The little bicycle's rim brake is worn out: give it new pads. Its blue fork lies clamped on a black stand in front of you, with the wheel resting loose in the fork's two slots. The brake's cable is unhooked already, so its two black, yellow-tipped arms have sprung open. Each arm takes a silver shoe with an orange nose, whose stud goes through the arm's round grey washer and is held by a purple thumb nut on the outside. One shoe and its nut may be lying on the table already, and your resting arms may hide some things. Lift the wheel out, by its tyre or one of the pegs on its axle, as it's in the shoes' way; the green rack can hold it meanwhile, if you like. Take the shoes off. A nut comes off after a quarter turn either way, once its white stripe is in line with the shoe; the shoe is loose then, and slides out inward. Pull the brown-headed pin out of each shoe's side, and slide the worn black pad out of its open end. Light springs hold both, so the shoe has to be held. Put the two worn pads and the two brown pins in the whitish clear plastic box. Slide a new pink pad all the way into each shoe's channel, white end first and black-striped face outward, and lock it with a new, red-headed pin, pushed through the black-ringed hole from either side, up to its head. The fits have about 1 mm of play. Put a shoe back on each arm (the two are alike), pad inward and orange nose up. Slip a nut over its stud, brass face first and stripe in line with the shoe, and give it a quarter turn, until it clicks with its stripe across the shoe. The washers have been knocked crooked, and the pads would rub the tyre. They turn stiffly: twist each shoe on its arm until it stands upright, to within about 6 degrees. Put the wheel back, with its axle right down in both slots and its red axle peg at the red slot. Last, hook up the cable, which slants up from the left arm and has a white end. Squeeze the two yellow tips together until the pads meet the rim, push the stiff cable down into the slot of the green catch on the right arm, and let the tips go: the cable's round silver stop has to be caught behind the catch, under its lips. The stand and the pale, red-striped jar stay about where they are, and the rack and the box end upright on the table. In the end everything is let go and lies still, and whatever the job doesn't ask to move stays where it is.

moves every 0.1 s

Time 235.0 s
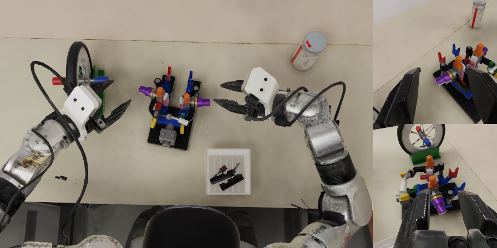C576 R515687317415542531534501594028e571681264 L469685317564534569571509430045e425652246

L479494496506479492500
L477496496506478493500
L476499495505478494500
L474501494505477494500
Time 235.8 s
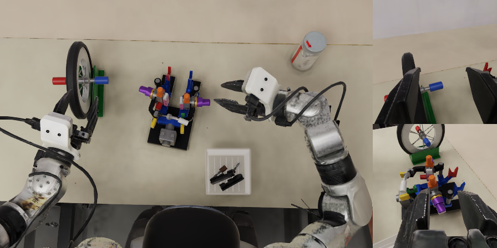C576 R516687317415542531535501594028e571681264 L452683315521515597598504478045e425648242

L475513492504479495500
L481518493503484497500
L487520494502490499500
L490519496501494501500
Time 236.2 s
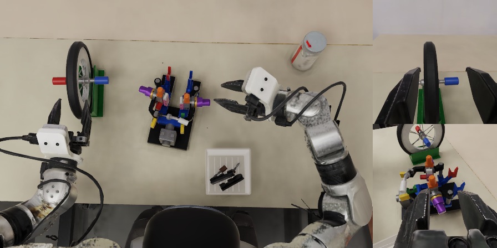C576 R516687317415542531535501594028e571681264 L446688314504510599600499496045e424655245

L492517496500496501500
L494515496499497500500
L495514496499497500500
L496513496
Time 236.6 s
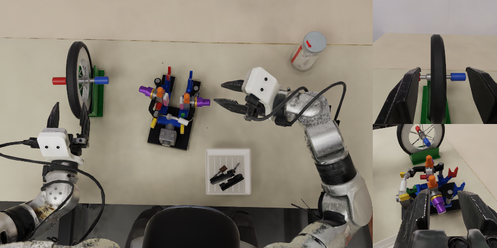C576 R516687317415542531535501594028e571681264 L445692313500509600600499500045e423659246

L496513496499497501500
L496513496499497501500
L497511496
L498508496
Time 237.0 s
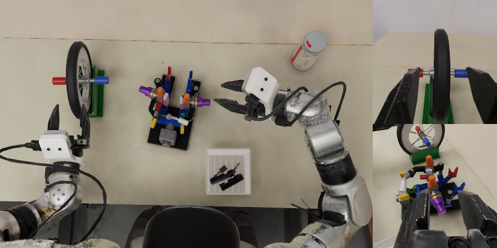C576 R516687317415542531535501594028e571681264 L444694313497508600600499503045e423661247

L499506496
L500506497
L500506497
L499506497
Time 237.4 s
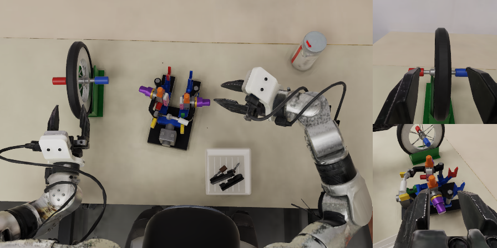C576 R516687317415542531535501594028e571681264 L443695313496509600600499504045e423662247

L500504497
L500503498
hold
hold
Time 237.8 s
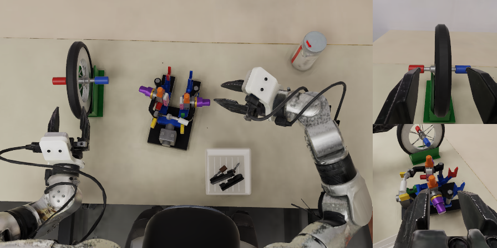C576 R516687317415542531535501594028e571681264 L443696312497510599600500503045e423662247

hold
L499501508
L499501516
L497502521
L496501522
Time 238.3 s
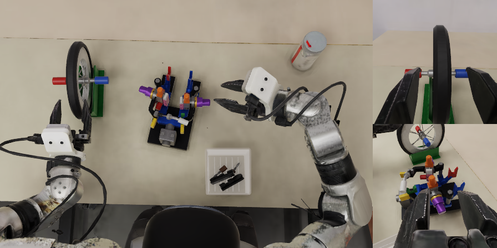C576 R516687317415542531535501594028e571681264 L444696317498510600600500502045e423663249

L496501519
L496500517
L497499513
L497498510
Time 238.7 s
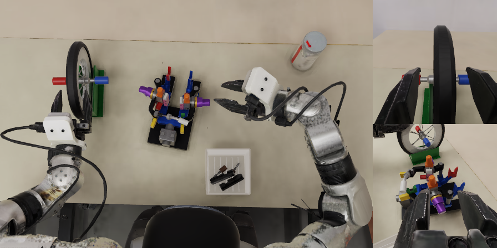C576 R516687317415542531535501594028e571681264 L444697322498510599600500502045e423665251

L498497506
L498497504
L499497503
L499496503
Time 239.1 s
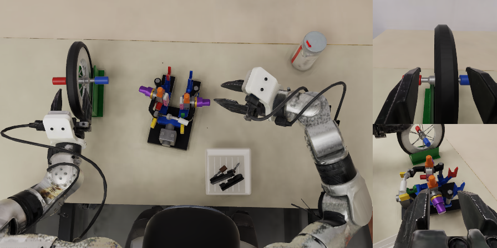C576 R516687317415542531535501594028e571681264 L443698322497511599600500503045e423666251

L500496503501500499460
L499496503501500499460
L499497502501500499469
L500497501501500500481
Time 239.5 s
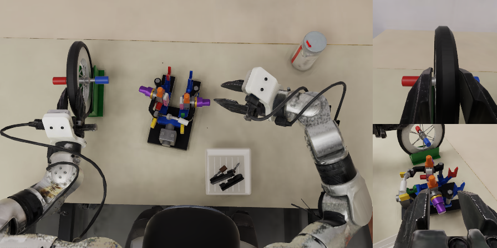C576 R516687317415542531535501594028e571681264 L443697323498511599600499502020e423665251

L500497501501500500480
L500498501501500500480
L499488501
L500478501
L508464504500502499490
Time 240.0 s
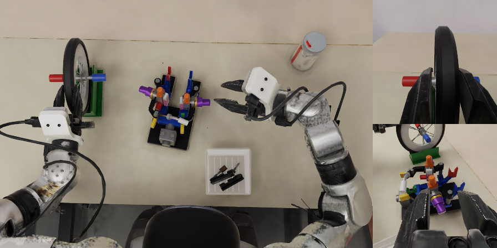C576 R516687317415542531535501594028e571681264 L443693324497510599600501503020e423662250

L518457508499504498490
L529468513498507498490
L536484516497508498490
L537493517497509499490
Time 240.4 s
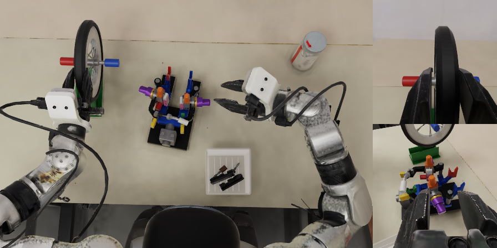C576 R516687317415542531535501594028e571681264 L452682328505512599600499495020e424658251

L537491518498509500490
L535489518499508500490
L534489518499507500490
L533487517499507500490
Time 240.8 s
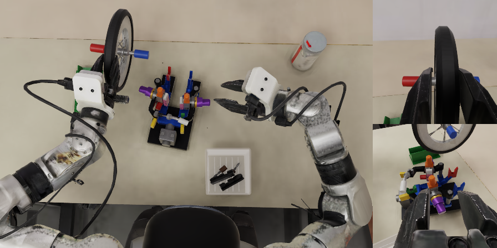C576 R516687317415542531535501594028e571681264 L466680334516515598599497484020e426662259

L534484516500507501490
L533483515501507501490
L534481512502506501490
L534479510503506501490e514507522
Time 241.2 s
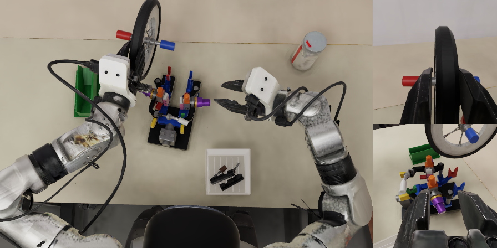C576 R516687317415542531535501594028e571681264 L479676338525516596597498475020e431664267

L534476508504506501490e515506521
L537467505507505501490
L541458502509504501490
L531470486507498500490
